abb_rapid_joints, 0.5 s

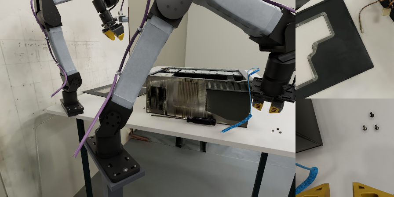R joints -30 118 93 -45 -27 -43, 439 -403 106, 49 23 -84, 32 -94 -8, 16. L joints 12 77 99 -84 6 12, 272 272 326, 47 0 -88, -2 -100 -1, 93. Camera -134 -599 289, 54 78 -30, 82 -57 0
T_ROB_R: MoveAbsJ [-30.4,118.2,92.6,-44.7,-26.7,-43.1], vmax, fine, tool0;
T_ROB_R: g_MoveTo 15.9;
T_ROB_L: MoveAbsJ [12.1,76.9,98.7,-84.3,5.8,12.0], vmax, fine, tool0;
T_ROB_L: g_MoveTo 93.0;

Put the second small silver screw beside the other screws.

T_ROB_R: MoveAbsJ [-26.4,96.0,71.6,-39.6,-16.0,-26.0], vmax, fine, tool0;
T_ROB_R: g_MoveTo 15.3;
